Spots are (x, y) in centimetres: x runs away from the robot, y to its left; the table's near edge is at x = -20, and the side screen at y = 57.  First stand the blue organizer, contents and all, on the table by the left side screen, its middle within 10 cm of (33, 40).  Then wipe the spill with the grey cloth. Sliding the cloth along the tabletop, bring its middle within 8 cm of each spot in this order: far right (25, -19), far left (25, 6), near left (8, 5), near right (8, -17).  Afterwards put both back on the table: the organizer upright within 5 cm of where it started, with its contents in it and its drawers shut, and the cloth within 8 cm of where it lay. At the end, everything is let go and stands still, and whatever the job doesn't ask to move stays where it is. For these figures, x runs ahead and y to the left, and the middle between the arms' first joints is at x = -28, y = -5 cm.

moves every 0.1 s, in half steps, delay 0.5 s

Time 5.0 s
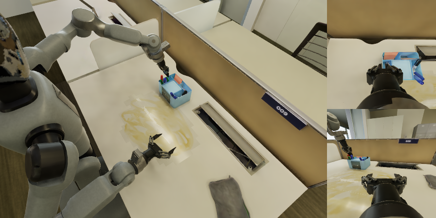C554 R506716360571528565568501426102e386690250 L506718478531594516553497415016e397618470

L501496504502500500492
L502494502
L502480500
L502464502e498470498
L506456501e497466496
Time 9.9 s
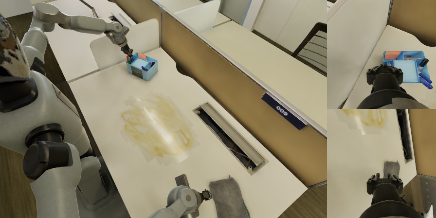C554 R547730290548586518583449523034e449634219 L441723533521594527584497446004e348615479

L489512498
L491510497
L494506499
L498504498
hold
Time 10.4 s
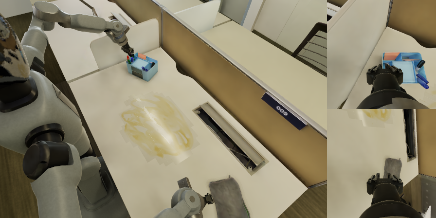C554 R548732287548587515583450526034e451632220 L442722534522594528584496446015e349614479

hold
hold
hold
R517504493500504500500
R534508486
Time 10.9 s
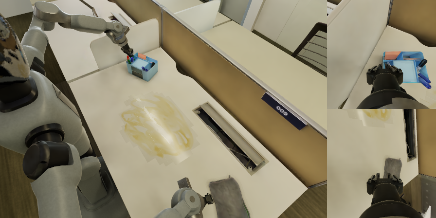C554 R548732287548587515583450526034e453631221 L441723533521594528584497446015e349614479

R542516485498504498500
R543522489498506498500
R529526493
R519524495
R514520500
R514516502
R508508501500498500466
R502504500500500502466
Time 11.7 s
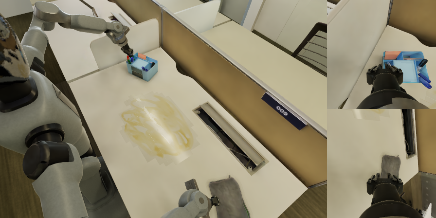C554 R557736285549586513583449523034e461625225 L441723533521594528584497446015e349614479

R500502498500500502477
R500500500500500500491
R500500500500500500491
R500500500500500500491
R489500520500496500491
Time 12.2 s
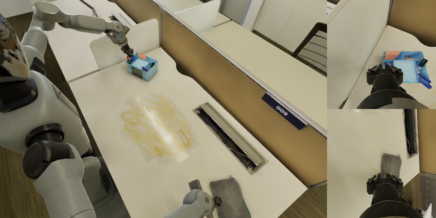C554 R560739286548586514583450523009e467621229 L441723533521594528584497446015e349614479

R478498540500490498491
R457498574502482498491
R444500592502476500491
R434500608502472500491
R433500612502472498491
R427502615502472498491
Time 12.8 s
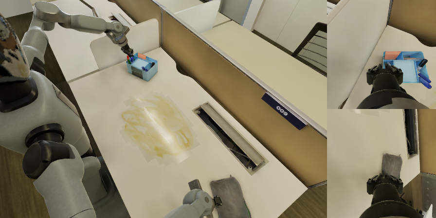C554 R558738289548586515582449525009e468621229 L441723533521594528584497446015e349614479

R427502615502472500491
R429500615502472500491
R431498614502472498491
R427500613502470498491
R427500613502470500491
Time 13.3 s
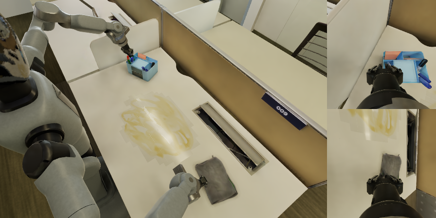C554 R544738314546585527574447542009e473618234 L441723533521594528584497446015e349614479

R429500613502472500491e556482580
R431498614502472498491e555484588
R429500613502470498491
R429500611502472500491
R432500608502474500492
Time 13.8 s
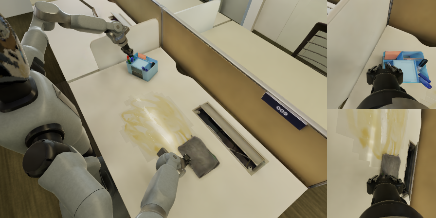C554 R527738342539583538560445558009e485614248 L441723533521594528584497446015e349614479

R436500608502474500492
R441502601500476500492
R447500598500476500492
R449500595500478500492e516494597
R449500595500478500492e512494599
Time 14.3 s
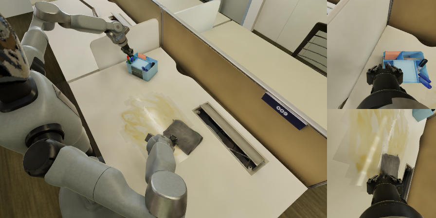C554 R511737371530582548544443569009e496613269 L441723533521594528584497446015e349614479

R447498600502476500492
R449500597502478500492
R449500595500478500492
R447500596500476500492
R431498572500474500492
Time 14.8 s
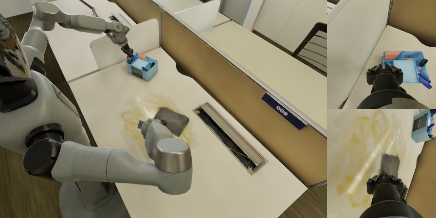C554 R497737395520582554528443577009e502613292 L441723533521594528584497446015e349614479

R414500544500472500492
R405502491500474500492
R405502453500478500492
R410502430498480502492
R412498429498480502492
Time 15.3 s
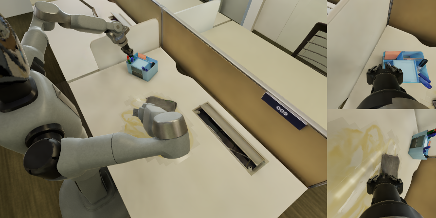C554 R483737418508582557511442581009e502613311 L441723533521594528584497446015e349614479

R432498418500484500492
R444500406500486500492
R485502397498500500492
R518500396498510502492
R542500398500514500492
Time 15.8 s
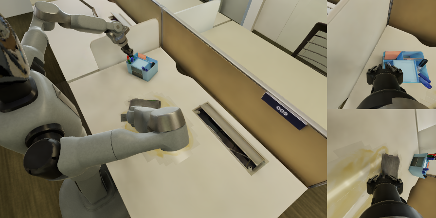C554 R460737408497582557495442582009e501612312 L441723533521594528584497446015e349614479

R547500401500516500492
R549500403498516500492
R551498405498514502492
R552498407500514500492
R554500406500516500492
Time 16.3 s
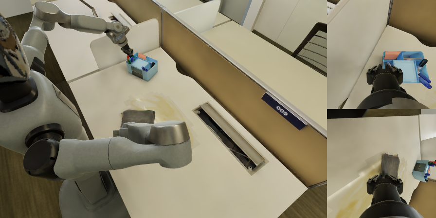C554 R459738384497582558495442581009e501608297 L441723533521594528584497446015e349614479

R538500425500512500492
R532498446500510500492
R516498473
R507498491
hold
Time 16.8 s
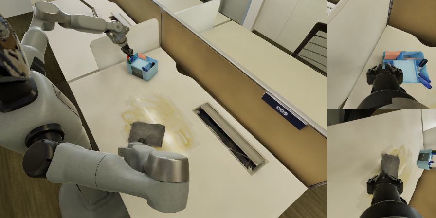C554 R471738360503582557505442582009e496602275 L441723533521594528584497446015e349614479

hold
hold
R516498489500506500492 L500500500500500500485
R533500476500512500492 L500498500500500500485
R556500457500522500492 L500498500500500500492
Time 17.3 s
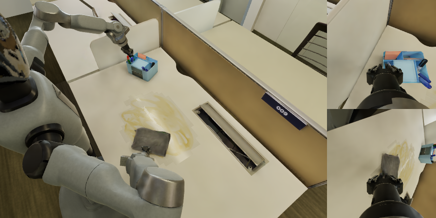C554 R475738353506582557509443581009e492600265 L441723533521594528584497446015e349614479

R570500444500528500492
R577500439500532498492 L502478498e504480497
R579500439500532498492 L504460497e499474496
R579500439500532500492 L533456480500506498499
R579500439500532500492e461504446 L557464464500510498499
R579498439500532498492e462506451 L580480441500516498499
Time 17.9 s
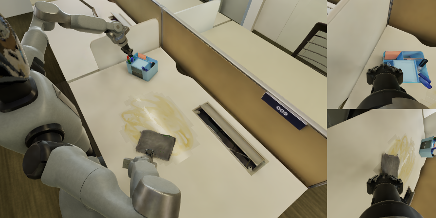C554 R484737346513582556520443580009e488599258 L441723533521594528584498446002e350613479

R577498439500532498492 L596484432501516496499
R579498439500530498492 L601492423499518496499
R579500437500530500492 L597494423500518498499
R579500437500532500492 L597494425500516498499
R579500437500532498492 L599492425500516498499
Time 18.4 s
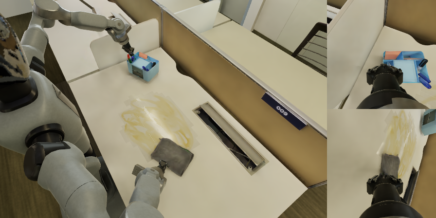C554 R503738330528582550541443571009e479598246 L447717527520594526581499441002e355609478

R579500437500530498492 L598492429499516496499e565508491
R579500435500530500492 L596490432499516496499e563512490
R579498437500532500492e482518479 L594492430500516498499
R579498437500532498492e484524476 L598490427500518498499
R581496438500532498492 L596490430500516498499
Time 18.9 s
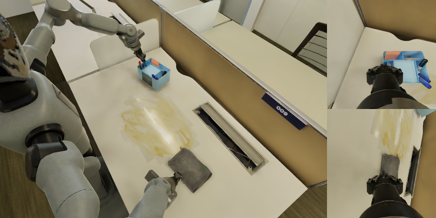C554 R522737315541582541559443557009e474599239 L471717507524594523571499429002e371607477

R581496438500530498492 L595492434499514496499
R578496441500528498492 L578496447499512496499e555518479
R568500442500528500492 L560502460500512498499e544518483
R550500459500520500492 L537512480
R534500472500514500492 L526516488
